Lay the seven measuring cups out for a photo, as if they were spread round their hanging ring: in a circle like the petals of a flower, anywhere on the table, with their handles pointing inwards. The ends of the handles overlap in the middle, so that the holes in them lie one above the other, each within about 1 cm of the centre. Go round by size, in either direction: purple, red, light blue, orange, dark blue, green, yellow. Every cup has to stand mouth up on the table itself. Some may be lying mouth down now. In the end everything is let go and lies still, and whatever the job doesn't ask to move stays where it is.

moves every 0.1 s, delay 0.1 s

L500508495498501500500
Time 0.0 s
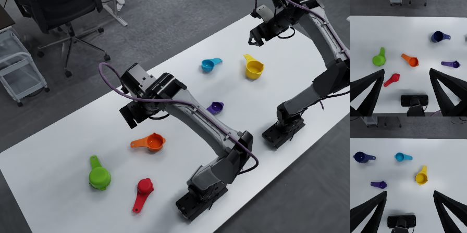C557 R582689468473587540580497560090 L474692384470588536579502561090

L500516489495501499500
L501527482492503499500
L500531476490504500500
L500533473490505500495
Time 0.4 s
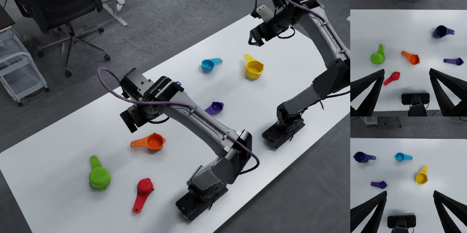C557 R582689468473587540580497560090 L475699381473591532580502560090

L500532474490506500495
L499532474490506500495
L499533475490507499500
L499533474490507499500
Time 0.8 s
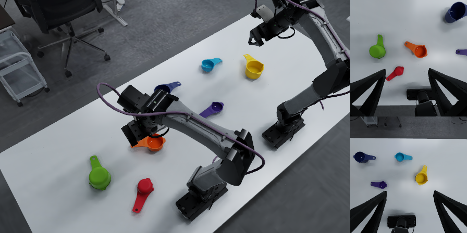C557 R582689468473587540580497560090 L475711372477595523582507557084

L499533474491507498500
L500533474491508498500
L500533474492508497500
L500534475492509496495
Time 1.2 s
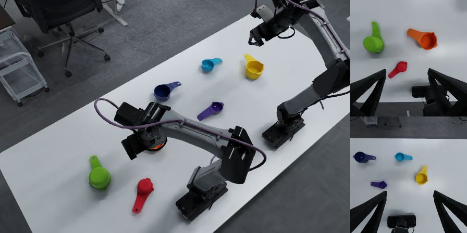C557 R582689468473587540580497560090 L475723364482597514585508552083

L500534475492509496495
L500536475493509494500
L501537475493509493500
L501525483495507495500
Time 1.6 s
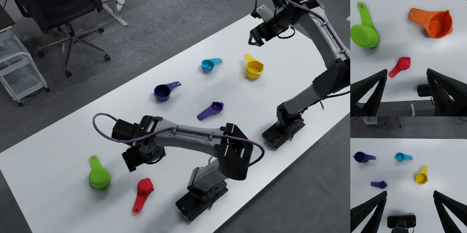C557 R582689468473587540580497560090 L475734356488599508588507546079

L501522485496507496500
L501521485497507496500
L503524483496506494500
L505518488497505494500
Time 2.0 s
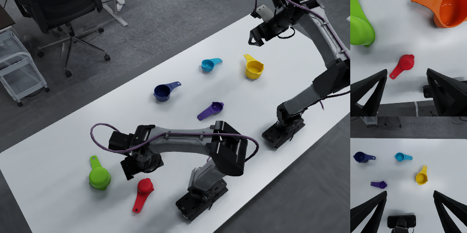C557 R582689468473587540580497560090 L473741351491599505591506542079

L505514490498505495500
L505512491498504496500
L506514490498503495500
L507513491498503495500
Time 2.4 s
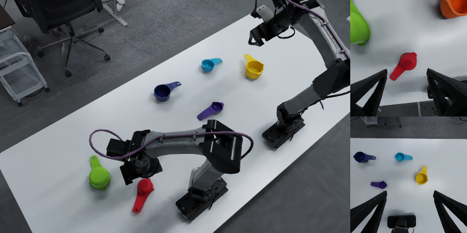C557 R582689468473587540580497560090 L473745348493600503592505538079

L506511492498503495500
L507511492498502495500
L507511493498502495500
L508511492499502494500
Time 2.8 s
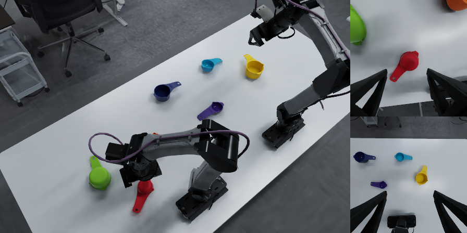C557 R582689468473587540580497560090 L473748346495600502593504536079

L508508494499502495500
L508506496499501496500
L509504498499501496500
L509503498499501496500
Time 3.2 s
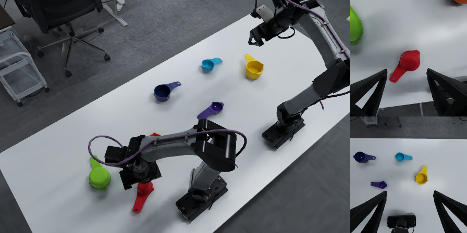C557 R582689468473587540580497560090 L472750345496600501593503536079

L509503498499501496500
L509503498500501496500
L508502498500500496500
L507501498500500496500
L506501499500500497500
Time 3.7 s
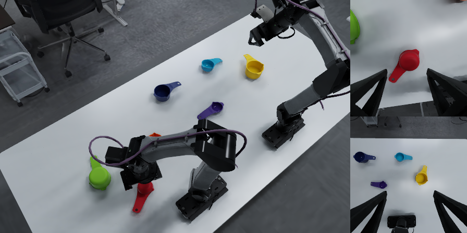C557 R582689468473587540580497560090 L473750344497600501594502535079

L504500499
L502500500
hold
hold
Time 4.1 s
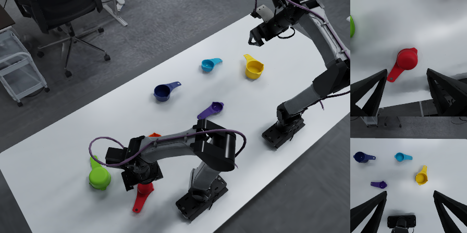C557 R582689468473587540580497560090 L475750344499600500594501535079

hold
L500509501
L500518501
L499527501
L494530501
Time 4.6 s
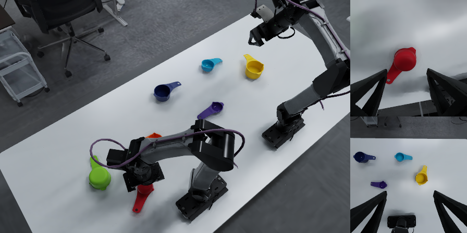C557 R582689468473587540580497560090 L477754344502600500594498535079

L490523502500499505500
L487515503501499506500
L487507503501500506500
L488503502501500505500
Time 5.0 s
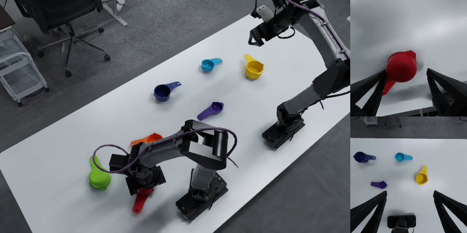C557 R582689468473587540580497560090 L477761343503600500594497535079

L492502502500500504495
L494502502500499503495
L495501501500499503494
L495501501500500503494
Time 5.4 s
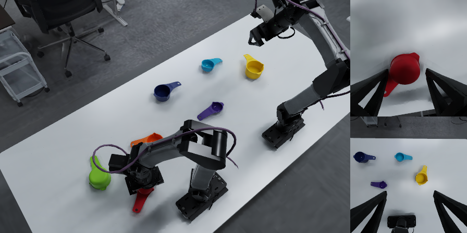C557 R582689468473587540580497560090 L476762344501600500594499535074

L496501501500500502494
L497500501500500501494
L498500501500499501494
L499500500500499500494
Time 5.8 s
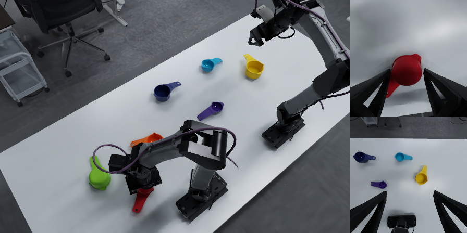C557 R582689468473587540580497560090 L475762344499600500594501535065

L500500500500499500494
L500500500500500500494
L500500500500500500494
L500500500500500500494
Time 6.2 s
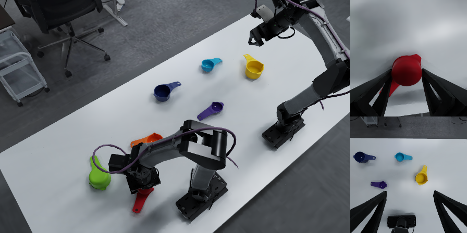C557 R582689468473587540580497560090 L475762344499600500593501536057

L500500500500500500495
L500500500500500500495
L500493500500500500507
L500487500
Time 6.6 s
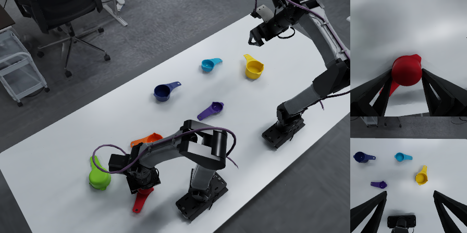C557 R582689468473587540580497560090 L475762344499600500593501536057

L500475500
L499464500
L497459500
L500461500
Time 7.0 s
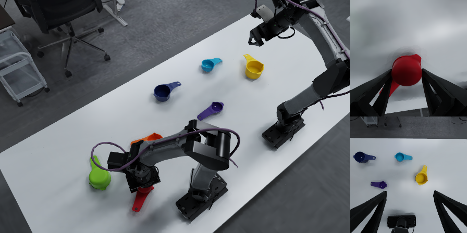C557 R582689468473587540580497560090 L474756344498600500593501536057

L505474499
L506484499
L505491499
L502492500
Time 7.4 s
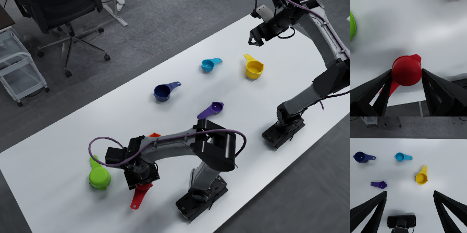C557 R582689468473587540580497560090 L475750344499600500593501536057

L499492500
L498492501
L497492500
L498494500
